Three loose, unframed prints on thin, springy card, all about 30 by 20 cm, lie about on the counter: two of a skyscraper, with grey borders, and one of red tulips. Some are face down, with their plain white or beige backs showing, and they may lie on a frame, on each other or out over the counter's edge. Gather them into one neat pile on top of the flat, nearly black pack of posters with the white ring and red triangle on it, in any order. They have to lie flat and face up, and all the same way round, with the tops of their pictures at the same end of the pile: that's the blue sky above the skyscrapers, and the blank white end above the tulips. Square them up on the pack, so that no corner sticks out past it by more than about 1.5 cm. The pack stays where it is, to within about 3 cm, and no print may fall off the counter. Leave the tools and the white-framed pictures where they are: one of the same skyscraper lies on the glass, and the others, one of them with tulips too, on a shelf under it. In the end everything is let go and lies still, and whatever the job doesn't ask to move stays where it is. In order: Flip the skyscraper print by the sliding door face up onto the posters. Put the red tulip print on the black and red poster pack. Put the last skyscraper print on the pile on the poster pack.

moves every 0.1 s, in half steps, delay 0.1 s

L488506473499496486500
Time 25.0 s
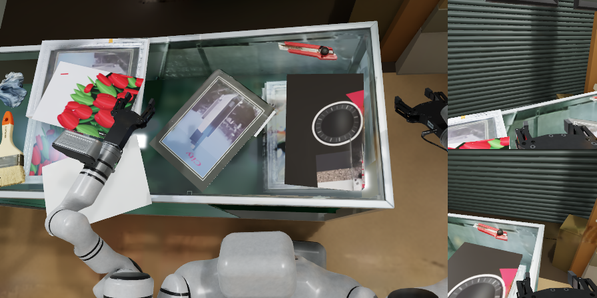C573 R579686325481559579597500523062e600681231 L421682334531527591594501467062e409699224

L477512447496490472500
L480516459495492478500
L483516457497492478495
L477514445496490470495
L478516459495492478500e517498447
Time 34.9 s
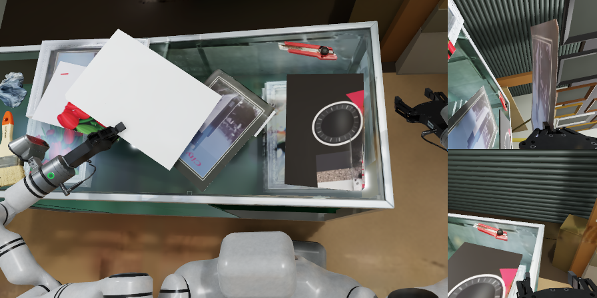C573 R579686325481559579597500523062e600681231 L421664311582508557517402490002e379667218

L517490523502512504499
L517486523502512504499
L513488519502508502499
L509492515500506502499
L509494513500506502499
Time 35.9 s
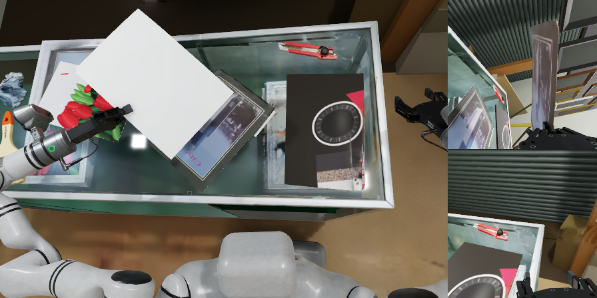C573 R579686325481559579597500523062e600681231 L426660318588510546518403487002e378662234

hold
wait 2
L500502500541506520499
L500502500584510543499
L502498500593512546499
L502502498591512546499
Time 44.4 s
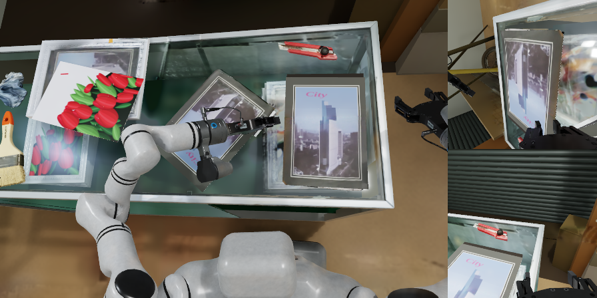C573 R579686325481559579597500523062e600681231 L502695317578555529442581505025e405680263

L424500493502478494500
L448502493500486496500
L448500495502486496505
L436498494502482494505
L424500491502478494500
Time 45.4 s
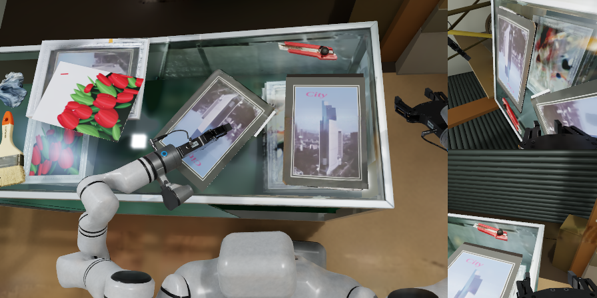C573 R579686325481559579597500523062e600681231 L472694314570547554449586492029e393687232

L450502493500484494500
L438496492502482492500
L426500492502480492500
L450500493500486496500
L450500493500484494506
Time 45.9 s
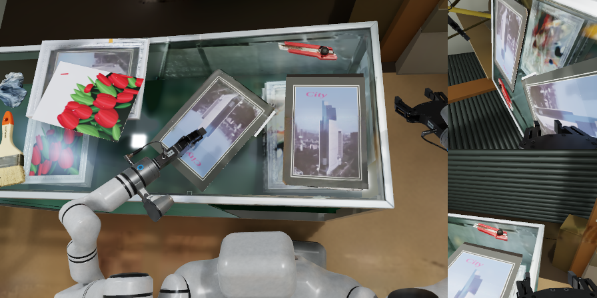C573 R579686325481559579597500523062e600681231 L457694312564543564455588487029e394688216

L438496492502482494506
L424500491500478492500
L448500493500484494500
L448502493500484494500
L436498492502482492500
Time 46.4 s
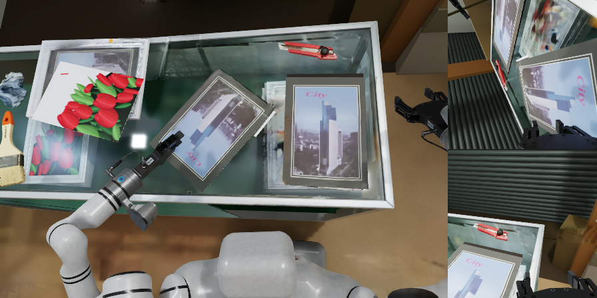C573 R579686325481559579597500523062e600681231 L443694310557540572460590482034e397688205

L422498493502478492500
L448500495502484494500
L448500495502484494505e523508481
L436498494502482492505
L424500491500478492500
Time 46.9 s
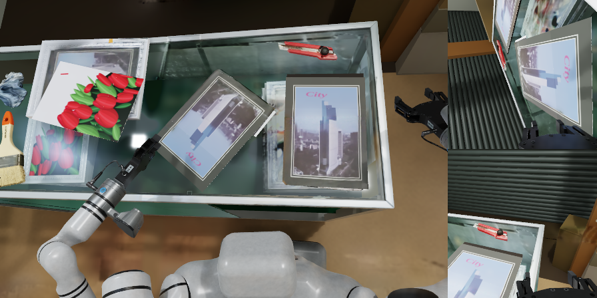C573 R579686325481559579597500523062e600681231 L427693308546535581467592479037e403689196

L450500493500486494500
L450500495502486494500
L436500498502482492500
L422502497502478492500
L452500497502486496500
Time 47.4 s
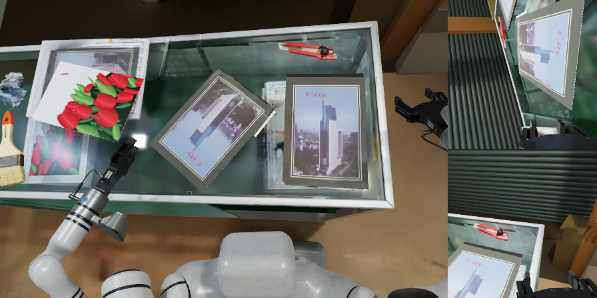C573 R579686325481559579597500523062e600681231 L412693307535532588476594476038e406689192

L454502499502486494500
L438504502502482494500
L426504504502478494500
L426506506502478494505
L423508507502478492505
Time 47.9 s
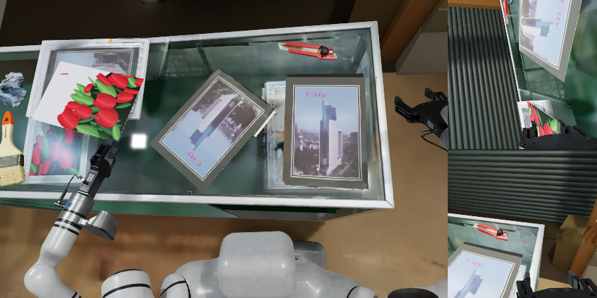C573 R579686325481559579597500523062e600681231 L397694307523529593484595474039e408689192

L429506508504480492500e507514514
L433506510504480494500e507516518
L435510512502480494500
L439508512502482492500
L461504508502488496500
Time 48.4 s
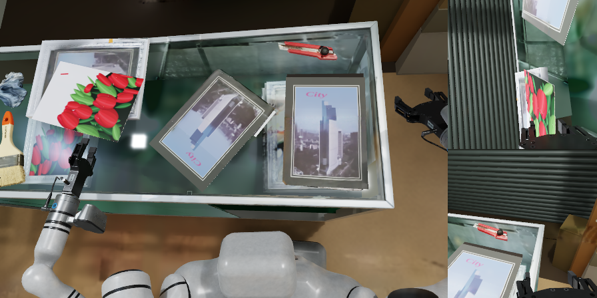C573 R579686325481559579597500523062e600681231 L379696309508526596493596474043e409691194

L470502506502490496500
L468502506502490496500
L466504506502490496500
L474504504502492498500
L480502505502494498500
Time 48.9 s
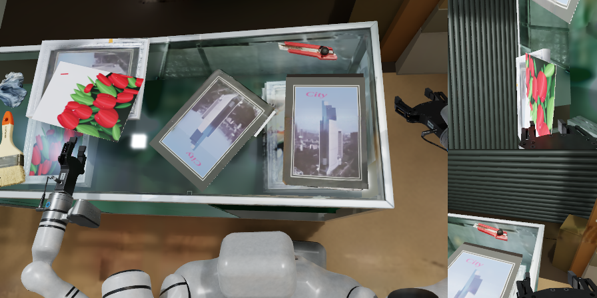C573 R579686325481559579597500523062e600681231 L371697311501525597498597475043e408692196

L482502503
L482502503500496498500
L482500503500494498500
L484500505
L488502503502496500500
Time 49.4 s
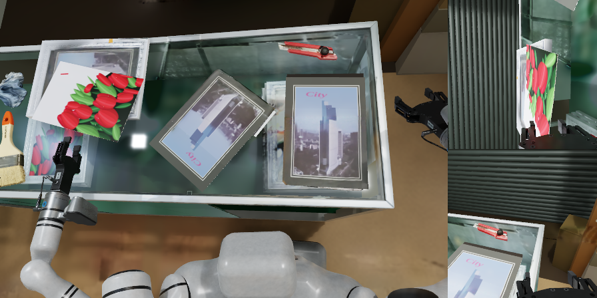C573 R579686325481559579597500523062e600681231 L367697311497525597501597475043e408692197

L492500502
hold
hold
hold
L499516524
L499532546504500500500
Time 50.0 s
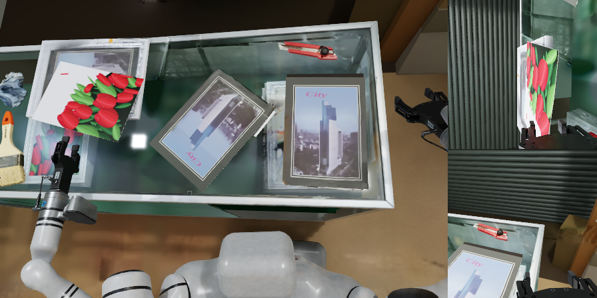C573 R579686325481559579597500523062e600681231 L366697312496524597501597476043e408693197

L504524536
L502512534
L498508538
L502506530
L498502526
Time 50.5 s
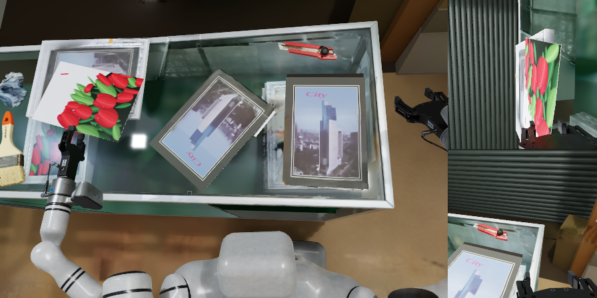C573 R579686325481559579597500523062e600681231 L366703322496523597501597477043e407696205

L498502526
L500502526
L499500520
L499494512500500498488
L500490506500500500488
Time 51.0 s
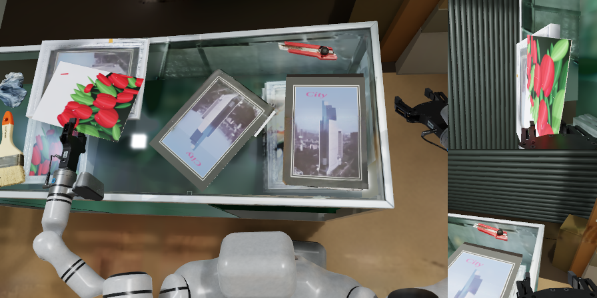C573 R579686325481559579597500523062e600681231 L366703327496522597501597478043e406696208

L500488502500500502476
L502486504500500500482
L502486504500500500474
L502486502500500502482
L502492502500500502492
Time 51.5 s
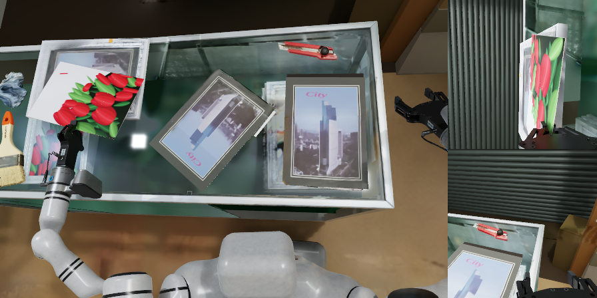C573 R579686325481559579597500523062e600681231 L366700328496522597502597478005e405695209

hold
hold
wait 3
L502462498
L504424498500502500499
L528418496502514504499
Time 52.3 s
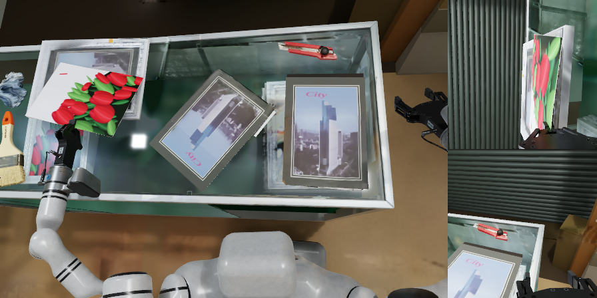C573 R579686325481559579597500523062e600681231 L366695328496523597503597477002e403694208

L553436493502522506499
L553462493500520504499
L534476496500514502499
L522486497500510500499
L518488497502508500499
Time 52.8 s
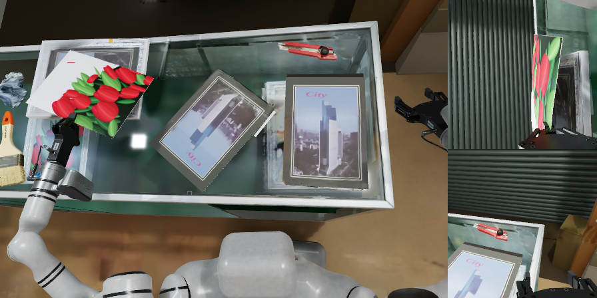C573 R579686325481559579597500523062e600681231 L376684327509523597497597478002e397688207

L516490497
L514490499500504500499
L514490499500506500499
L514490499500506500499
L512490499502506500499
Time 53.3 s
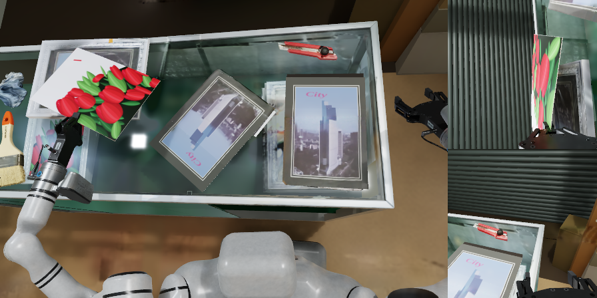C573 R579686325481559579597500523062e600681231 L380682326513523597496597478002e396687207

L508492500
L504496500
hold
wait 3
L532500498500508500499
L562504496500514502499
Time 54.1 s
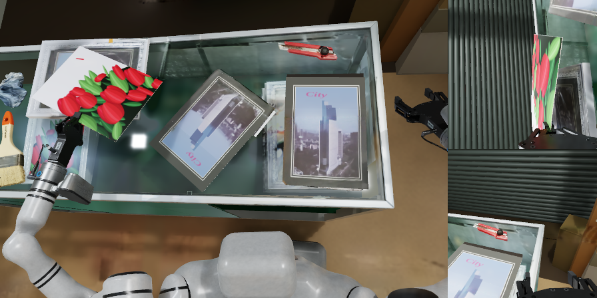C573 R579686325481559579597500523062e600681231 L381681326515522596495598478002e395687207

L576508495500518502499
L542506495500510500499
L542504495500510500499
L560506494502514500499
L579508493500518500499
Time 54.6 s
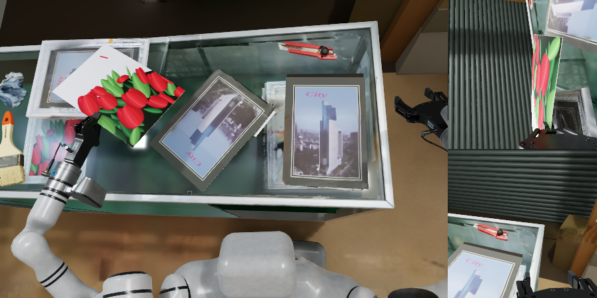C573 R579686325481559579597500523062e600681231 L396682325527522594491598480002e397689207

L574508494500518500499
L574506494500518500499
L576506495500518500499
L546502497502510500499
L544502497502510500499
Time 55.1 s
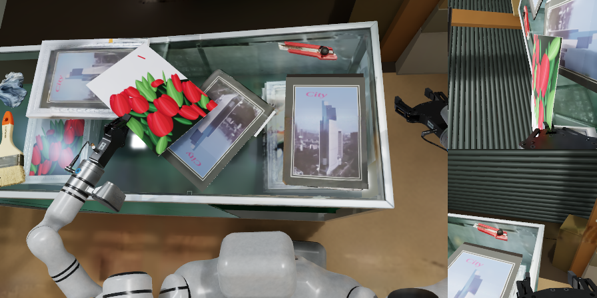C573 R579686325481559579597500523062e600681231 L413684323540523589487597481002e399691207

L560506496500514500499
L576506495500518500499
L544502497500510500499
L544502497502510500499
L560506496502514500499e515514519
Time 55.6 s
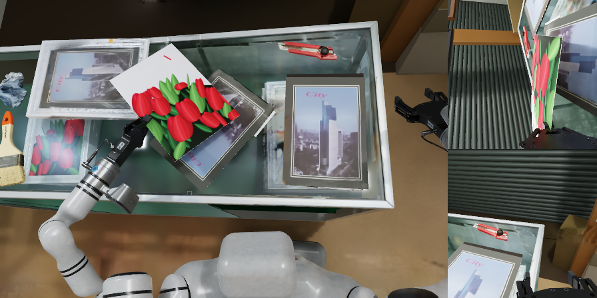C573 R579686325481559579597500523062e600681231 L427685322550522584485597483002e401693209

L577506493500520500499
L576504495500520500499
L576504495502518500499
L576506495502516500499
L546502497500510500499
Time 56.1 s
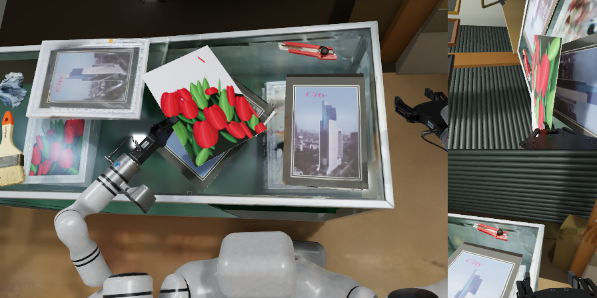C573 R579686325481559579597500523062e600681231 L446687321562522575482597486002e403695214

L544500497500510500499
L560504496502514502499
L576504495502518500499
L544500499502512500499
L544500497500510500499
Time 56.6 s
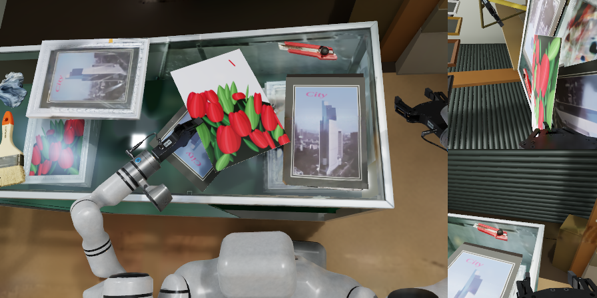C573 R579686325481559579597500523062e600681231 L460688319570522567479597489002e405697218

L560504496500514500499
L577504493502518500499
L574504496502518500499
L574504496500518500499
L572502496500518500499
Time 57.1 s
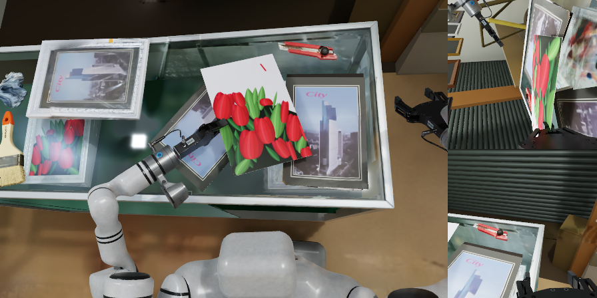C573 R579686325481559579597500523062e600681231 L474690318578523558477597492002e407698224

L544500499500510500499
L544500499502510500499
L560504498502514500499
L576504495500518500499
L546500499500510500499
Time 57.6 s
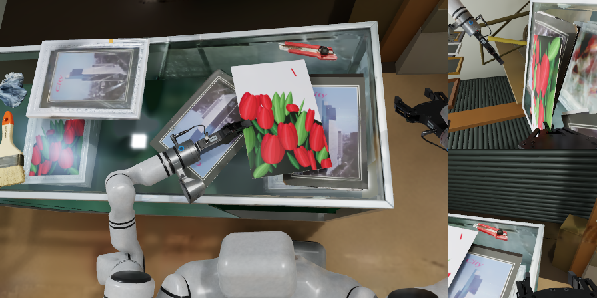C573 R579686325481559579597500523062e600681231 L489691316584524548475597496002e410699232

L546500497500510500499
L560506498500514500499
L570504494500516500499
L546500499500510500499e500492526
L538498498500508498499e495490522
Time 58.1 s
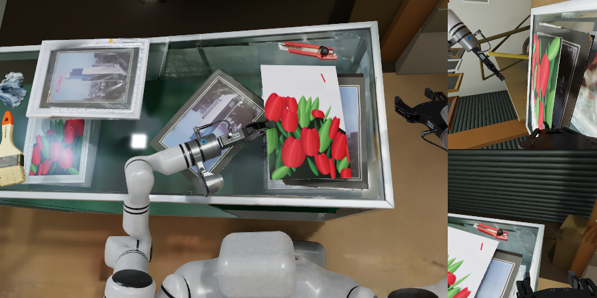C573 R579686325481559579597500523062e600681231 L505692315590524537474597499002e415699241

L532502500500508500499
L532504498500508500499
L528502500500506500499
L524500499500506500499
L520500499e495492514
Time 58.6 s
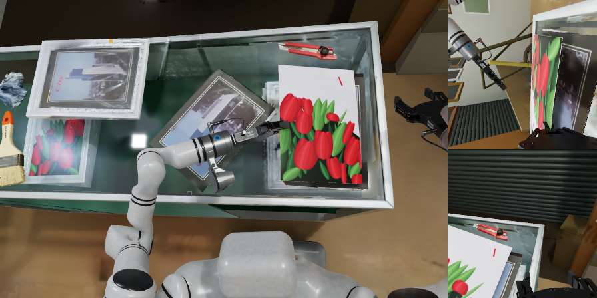C573 R579686325481559579597500523062e600681231 L512693314592525531474597501002e415697246

L516500499500504500499e491492512
L512502501
L514502503500502500499
L516502501
L510500501
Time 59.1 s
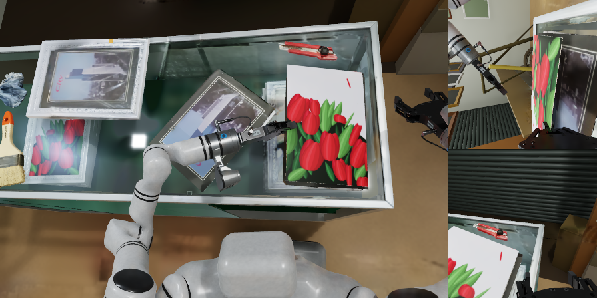C573 R579686325481559579597500523062e600681231 L516693314593525528474596502002e415696249

L504500500e494494506
Le492494506
hold
hold
hold
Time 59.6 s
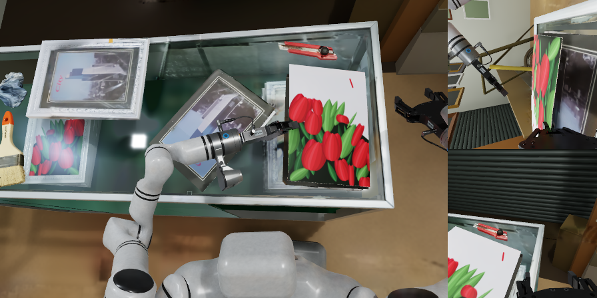C573 R579686325481559579597500523062e600681231 L517693314593524528474597502002e415696249

hold
L500510500500502500499
L500520500
L498528500
L500528500
L498516500498500502514
L498502498498500504509e486490507
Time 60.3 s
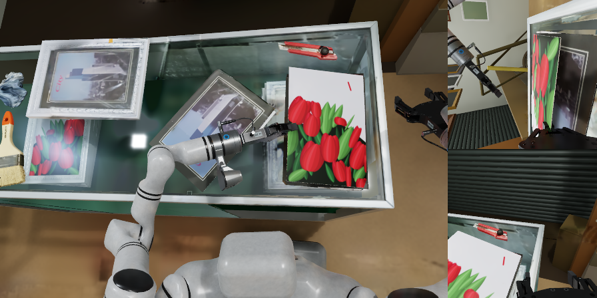C573 R579686325481559579597500523062e600681231 L517698314593525527474596502002e415696248

L496496498502500506514e481486511
L494494500504500506508
L492504500503500516508
L492516500502502526500
L492520500506502532505
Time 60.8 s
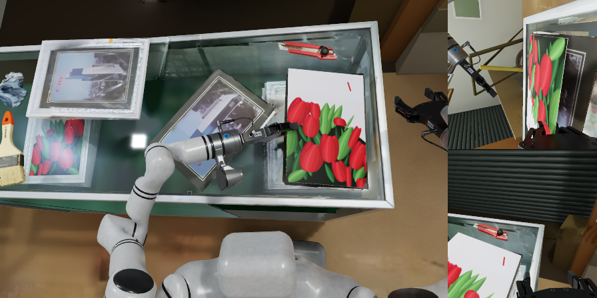C573 R579686325481559579597500523062e600681231 L516699314590533527466594500018e412693252

L492520500506502532500
L494518498506502532506
L492520500506502532500
L472506500505504518500
L452496503504502506500
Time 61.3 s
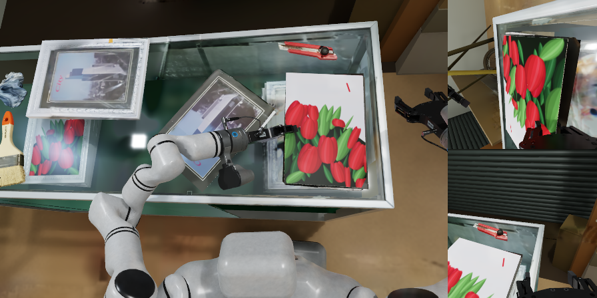C573 R579686325481559579597500523062e600681231 L513704314579554528443582503025e410684262

L458498505
L462468494
L459432486
L470450492
L488488497
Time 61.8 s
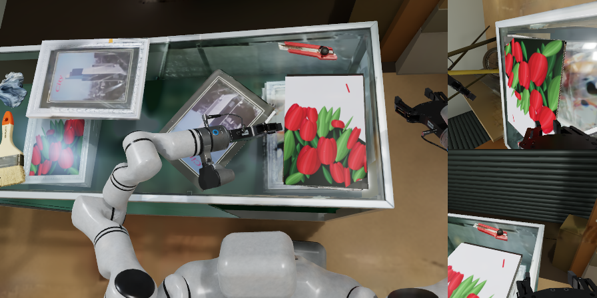C573 R579686325481559579597500523062e600681231 L504695313579555528442581504025e404679262

L498504498
hold
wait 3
R470502492496498508500 L470494502500492496505
R441506484491494517500 L442490507500484494506
R423506481489490519500 L423490511498478492500
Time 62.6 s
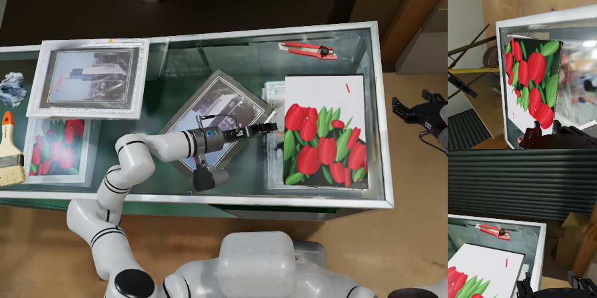C573 R577686325480559578597503522062e600681231 L501694313578555529442581504027e402678261

R449506487491494513500 L447494507498484494500
R449504487493494512500 L448494505498484494506
R437506484489494517500 L438488506500482492505
R423508481489490519500 L423490509498478492500
R449504489493494514500 L450496505498486496500
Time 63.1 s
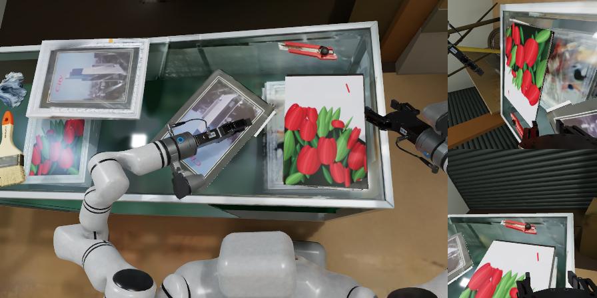C573 R560688320465562570594522527062e598681236 L484690315576549543448585493035e394681247

R449504487491494513495 L452496505500488496506
R437506482489494517495 L442490505500484492506
R425506479489492519500 L429494508498480492500
R449504487493494514500 L452498503500486496500
R447504487493494514500 L454498503500488496500
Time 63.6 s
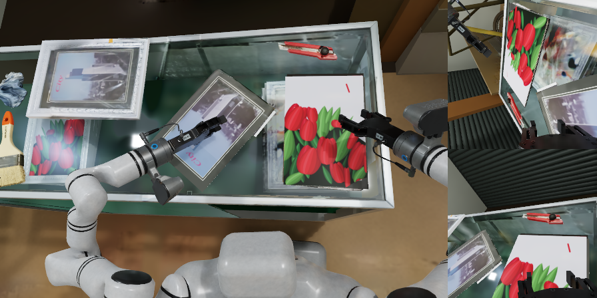C573 R545689316453562563588537529058e595683239 L470689316572545553454588487040e390682235

R435506482489494517500 L446496503500486494500
R423506479489490519500 L434498504500482492500
R449504487493494514500 L456500501500488494500
R449504485491494513500 L458502501498488494508
R437506480489494515500 L450500501500486492508
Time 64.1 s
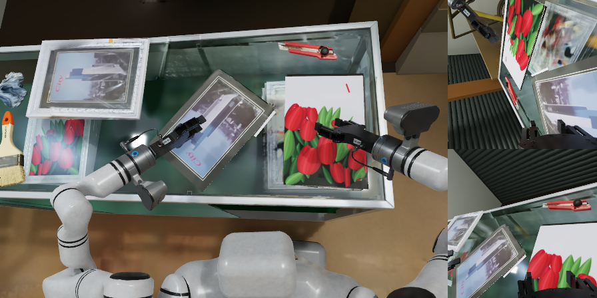C573 R531691313442560555581551529058e590687242 L458688317568542561460590483041e389684225

R425506476487492517500 L438502502500484492505
R451502485493494512500 L460502502500490494500
R453504483493496512494 L462504502500490494500e513512477
R439508476487496513494 L452504499500488494500
R428508472485492515500 L442506499500484492500
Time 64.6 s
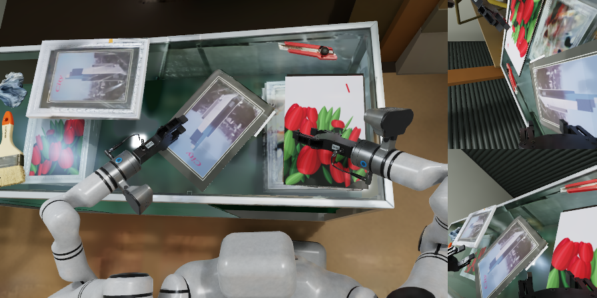C573 R519692308434557548574562528056e585690244 L448688317564538567465592481047e391685217

R453502483491494510500 L462504498500490494500
R453504481491496510500 L462504498500490494506
R441508476487496511500 L452502499500488494506
R428508470485492513500 L442506501500484492500
R453504481491494510500 L462504500500490494500
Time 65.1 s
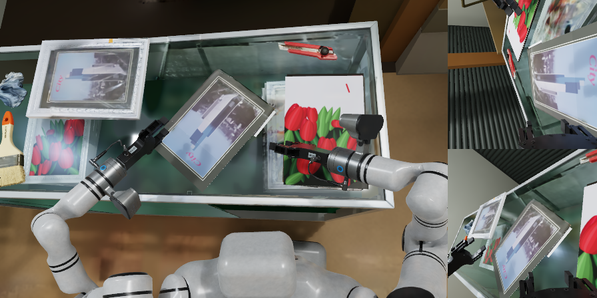C573 R502695302425555537565573522053e577694245 L434689317558534574472594479052e394687210

R455504479489496509500 L462504498500490494500
R444508473485496509500 L452504499502488494500
R432508466483492511500e480506503 L442506499500486494500
R455504479492496508500e500500500 L462504498500490494500
R459506480490496505494 L462504498500490494506
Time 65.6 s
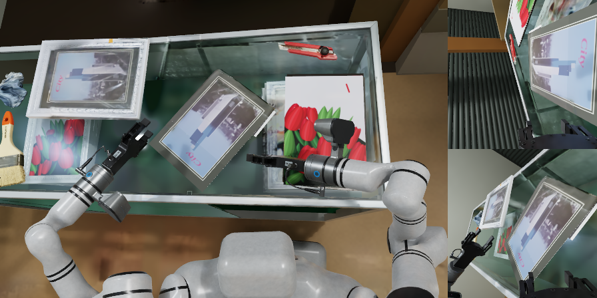C573 R490696296420552528558580517053e571696246 L424689316552531579478595477052e396688206

R450510473486496505494 L452504499500488494506
R434510464483494509500 L440504498500486494500
R455504475490496507500e502498502 L462504498500492494500
R455504477490496505500e512492507 L462504498502490494500e512510499
R451512475486496505500 L452504499502488494500e512510499
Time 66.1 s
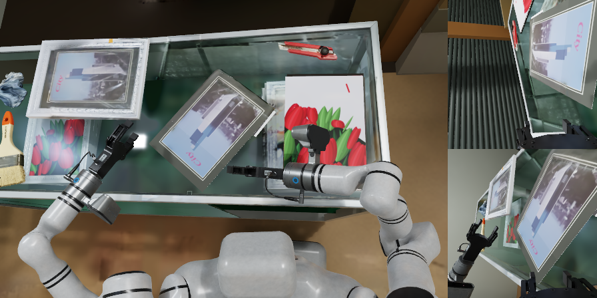C573 R476698288415550519552585509047e568697246 L413690316546528584484596477058e398688204

R442510468484494507500 L446506499500486494500
R457504477490496505500e500496508 L462504498500490496500
R463504480492496506500e513490511 L484502499
R471508484492496504500 L496500500
R473506486492498504500
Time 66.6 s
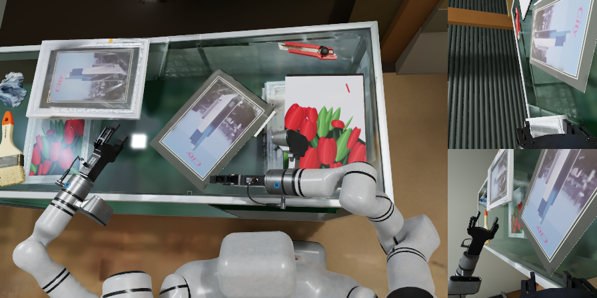C573 R465701282413548510548588502047e567696248 L405691316540526588488596476058e399689203

R475502486494498504500
R479502487494498502500e515486515
R483502491e525480520
R490504497500498500500
R488504495498498502500
